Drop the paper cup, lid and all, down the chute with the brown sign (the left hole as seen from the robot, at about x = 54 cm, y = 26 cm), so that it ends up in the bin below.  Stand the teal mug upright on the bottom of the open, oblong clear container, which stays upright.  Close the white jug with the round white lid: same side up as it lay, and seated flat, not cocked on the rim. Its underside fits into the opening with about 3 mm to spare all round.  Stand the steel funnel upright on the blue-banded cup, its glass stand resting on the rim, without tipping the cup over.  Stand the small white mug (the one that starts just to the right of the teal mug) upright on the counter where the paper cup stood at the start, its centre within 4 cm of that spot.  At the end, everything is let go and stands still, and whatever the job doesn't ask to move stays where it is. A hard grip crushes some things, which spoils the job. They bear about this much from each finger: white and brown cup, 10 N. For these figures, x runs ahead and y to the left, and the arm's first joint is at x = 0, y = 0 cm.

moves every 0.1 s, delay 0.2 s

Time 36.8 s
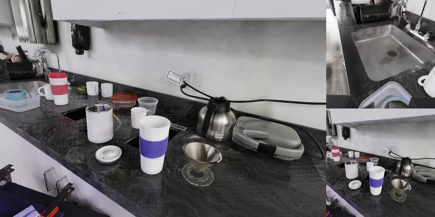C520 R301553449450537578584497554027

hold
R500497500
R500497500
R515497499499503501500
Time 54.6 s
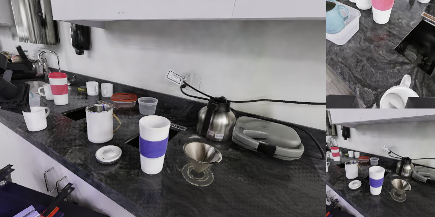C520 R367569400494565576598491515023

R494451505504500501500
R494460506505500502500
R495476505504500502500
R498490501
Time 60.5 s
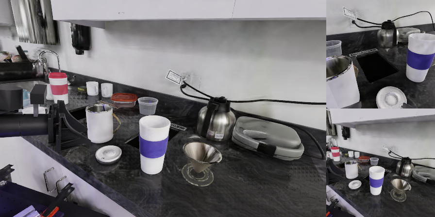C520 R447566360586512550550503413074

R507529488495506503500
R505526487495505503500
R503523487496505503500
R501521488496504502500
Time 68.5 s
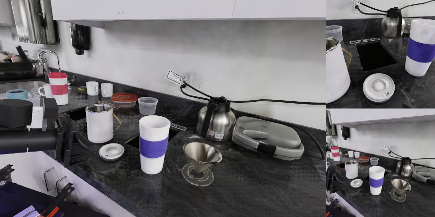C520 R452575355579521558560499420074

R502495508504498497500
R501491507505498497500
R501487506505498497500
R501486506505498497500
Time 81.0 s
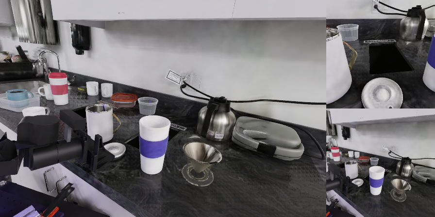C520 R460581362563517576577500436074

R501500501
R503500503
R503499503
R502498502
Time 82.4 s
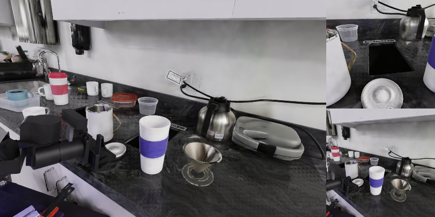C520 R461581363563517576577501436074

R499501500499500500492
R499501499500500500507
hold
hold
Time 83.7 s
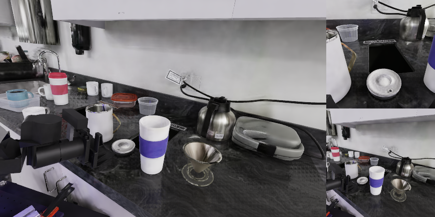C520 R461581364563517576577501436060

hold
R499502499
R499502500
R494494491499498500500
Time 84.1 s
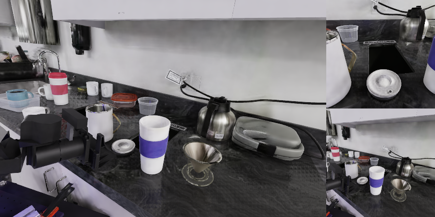C520 R461580364563517576577500436074

R489486483499497500500
R491478481500489498500
R493478484501480497500
R494486494500480498500
R495482506502483495500
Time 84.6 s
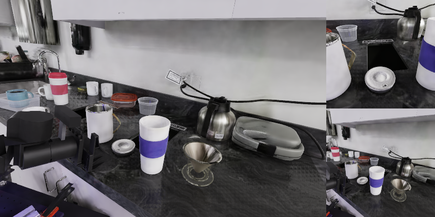C520 R459578356562520576577502436074

R496483510502488494500
R499487507502493496500
R502488504501496496500
R504489503501497497500
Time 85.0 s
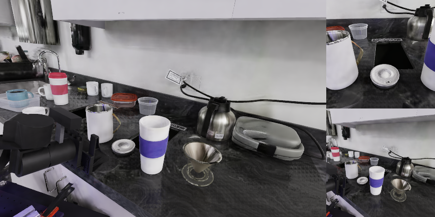C520 R457577356551520584585502447074

R504490502501498497500
R503495501
hold
hold
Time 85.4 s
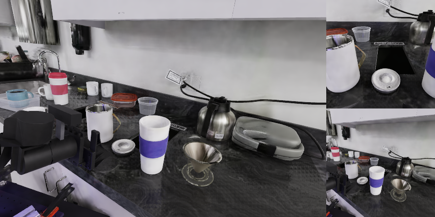C520 R458574356550518585586500450074

hold
R509503510
R515506520
R513508517
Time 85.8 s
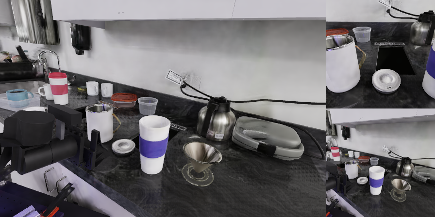C520 R459574357549517585587499450074

R512510516499502503500
R513508514500503502500
R513508516500503502500
R511508513500503503500
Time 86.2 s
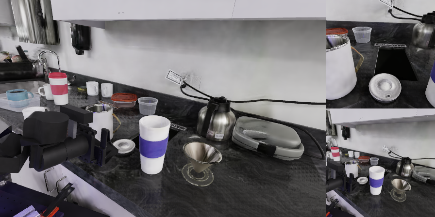C520 R463576363547516586588498452074

R508509510500503504500
R506508508501503503500
R503509508501502503500
R502510508500502503500
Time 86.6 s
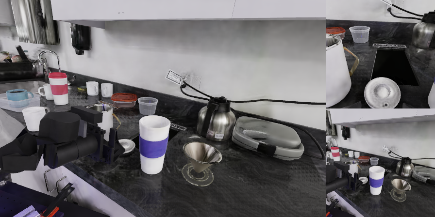C520 R466578366548517586588498452074

R502510507500502503500
R503509507501502503500
R502507505501502503500
R500506504500502503500
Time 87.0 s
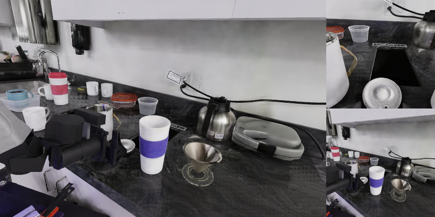C520 R468580368548516586588497452074

R498503504500502503500
R499503503500502503500
R499503502500502503500
R499503502500502503500
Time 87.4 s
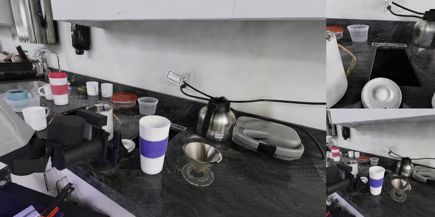C520 R468580369548517586587498451074

R498503502500502503500
R499502501
hold
hold
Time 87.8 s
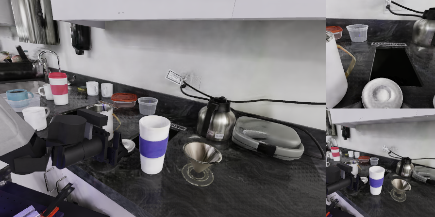C520 R468581369549518585587500450074

hold
hold
R500499502
R502499504
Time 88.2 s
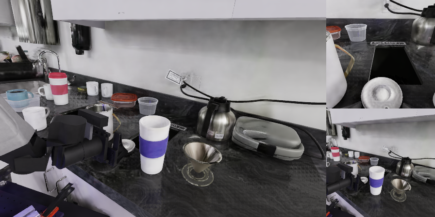C520 R468581369550518585586500449074

R502499503
R502500502
R501502501
R501503501
R501502500
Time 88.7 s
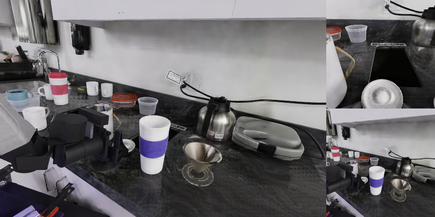C520 R468580370550517585586500450074

R500503500
R500502500
R500502500
hold
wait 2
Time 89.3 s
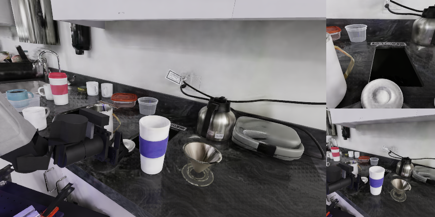C520 R468581370550518585586500450074

hold
R500500500500500500481
R500500500500500500481
R500500500500500500484
R500500500500500500484
R500500500500500500485
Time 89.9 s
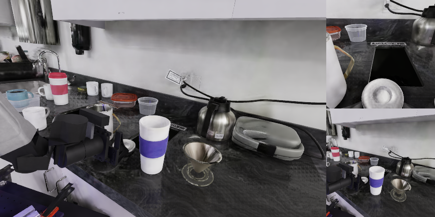C520 R468581370550518585586500450071

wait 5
R501496501
R502492502
R502478501
R500464500
R497444500502500496490
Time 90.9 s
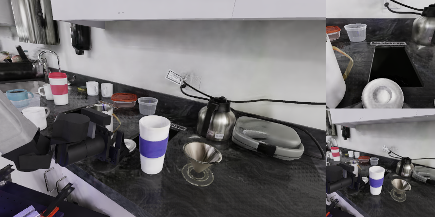C520 R469581370549521585586502449071

R497427501503500493490
R495419502504501492490
R492419502504501492490
R486425506503502494490
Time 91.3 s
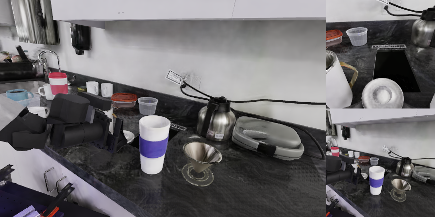C520 R467568370549523584586504449071

R482429509503502495490
R478443515503503495490
R476456518503504495490
R477470517502505497490
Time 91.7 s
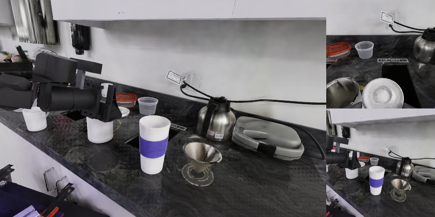C520 R460544374548521585587501451070

R476482516502507498490
R476487515503508498490
R479490511503508498490
R484500506502508499490
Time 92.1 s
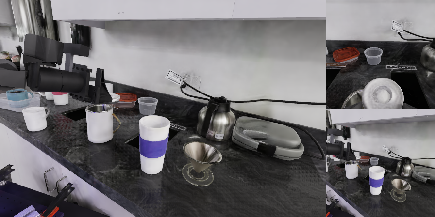C520 R451539382547520586588500452070

R488509503501508500490
R489514502501506500490
R494514498500505501490
R498515495500505501490
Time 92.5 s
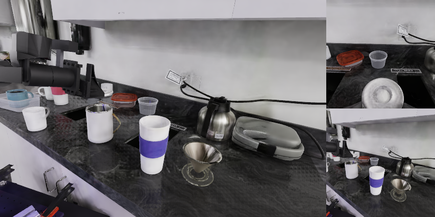C520 R443538387550518585586499449070

R499514495501504500490
R497517496
R497516496
R497514496
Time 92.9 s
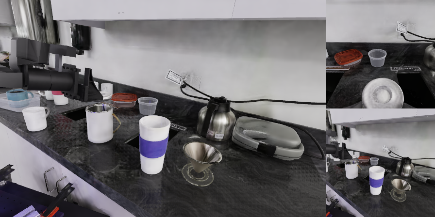C520 R442541388553518583584500446070

R497514496
R496515496
R497514496
R497510496
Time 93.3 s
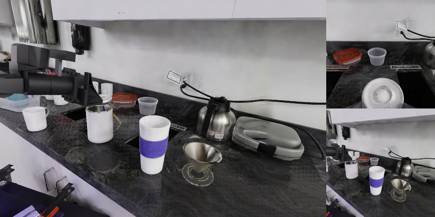C520 R442544388553517583584500446070

R498507496
R498507497
R498507496
R498507496
R498505497
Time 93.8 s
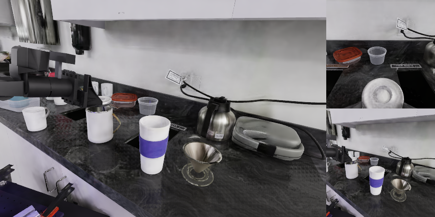C520 R442546388554517583584500446070

R499500498
R499498499
hold
hold
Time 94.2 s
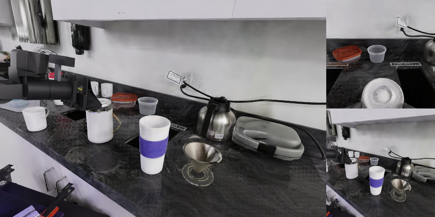C520 R441547387554518582584500445070

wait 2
R499502500
R499504499
R499506499
R500506499
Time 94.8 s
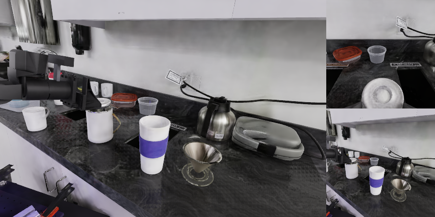C520 R441548387554518582584500445070

R500506500
R500507500
R500507500
R500508500
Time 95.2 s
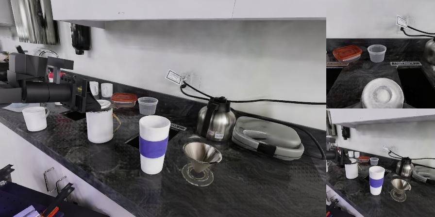C520 R441549387554517582584500445070

R501506501
R501504501
R501503501
R501504501
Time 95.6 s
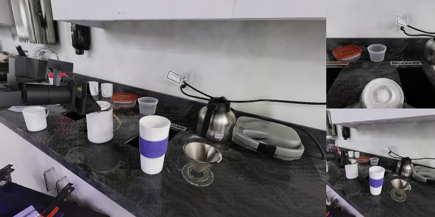C520 R441551387554517583584500445070

R501504501
R501504501
R501504501
R500503500
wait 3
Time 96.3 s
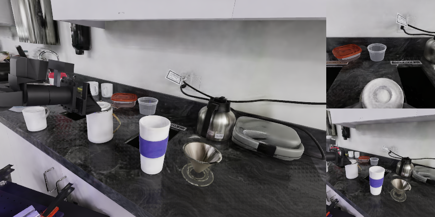C520 R441551387554517582584500445070

R500501500500500500514
R500501500500500500505
hold
hold
hold
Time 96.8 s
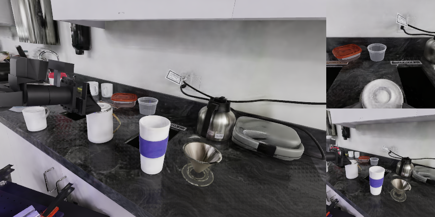C520 R441551387554517582584500445072

hold
R499493498502500499500
R497486496504500498500
R495473492507500496500
R494464490510500494500
R495472492507500495500
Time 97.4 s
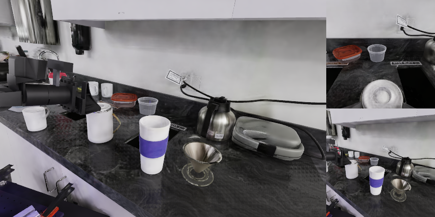C520 R440548386554514583584500445073

R497486496503500498500
R499495499
R500496499
R500496499
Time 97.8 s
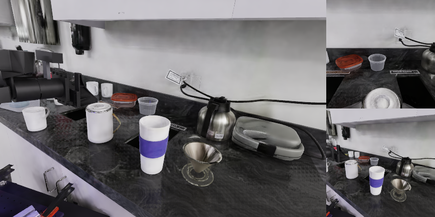C520 R439542384555507583584500445073

R500496499
R500495500
R500494500
R500494500
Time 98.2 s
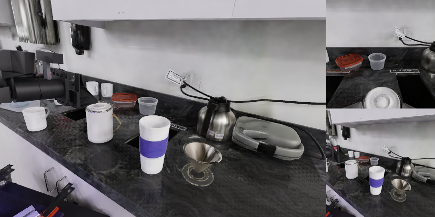C520 R439543384555508583584500445073

R500494500
R500494500
R500494500
R500495501
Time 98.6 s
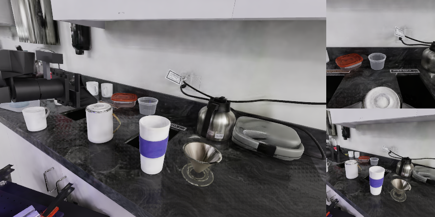C520 R439543384555508583584500445073

R500496501
R500497501
hold
hold
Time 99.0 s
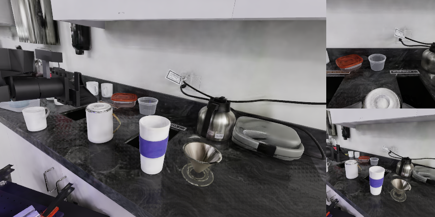C520 R439542384555507583584500445073

hold
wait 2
R513499491501503502500
R526498483502506505500
R524498484502505506500
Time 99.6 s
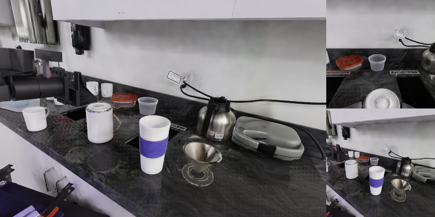C520 R439541384555507583584500445073

R523498484503504508500
R525499484503503509500
R532499480503505511500
R520501488503501509500
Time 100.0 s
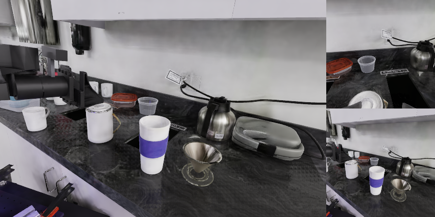C520 R450539376564508577576506436073

R520500488503501509465
R523500486503502510465
R532498481504504512479
R521499488503502509500
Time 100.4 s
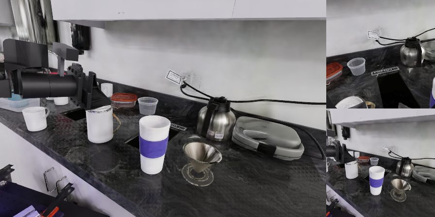C520 R459538371568511573571513431048

R521499488503502509500
R524498486504503510500
R533496480504505511500
R523499487504503509500
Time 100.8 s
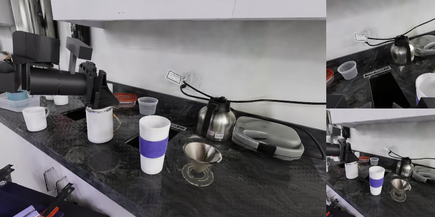C520 R468536365572515568565521427038

R522499487504502509500
R525498485504503511500
R534496480504506512500
R524497487504504508500
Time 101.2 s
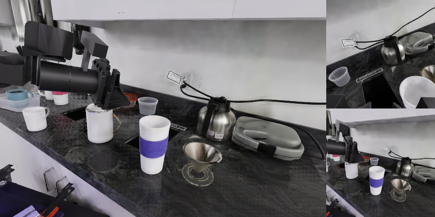C520 R478534360575519563557528423038

R524500487504504508500
R527503484504504510500
R536503478504506512500
R525505484504504509500
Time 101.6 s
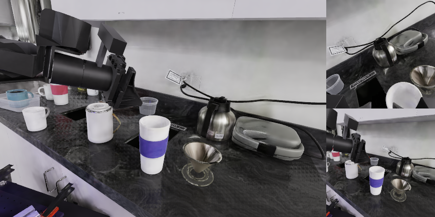C520 R489531353578525557548535419038

R525508485504504509500
R527512484505505510500
R536516479505507512500
R525516484504505510500
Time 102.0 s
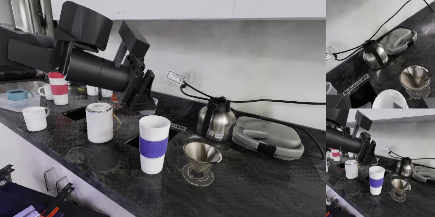C520 R497531349580529553540540418038

R524520485504505509500
R525522484505506509500
R532527479505507511500
R523525483504505509500
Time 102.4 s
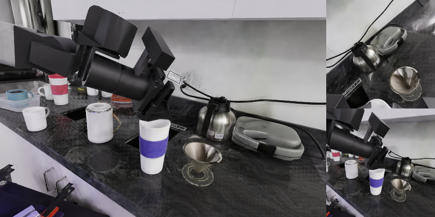C520 R507534344581534548531545416038

R521528484504505509500
R522530485504505509500
R526533483504506509500
R520531484503506508500
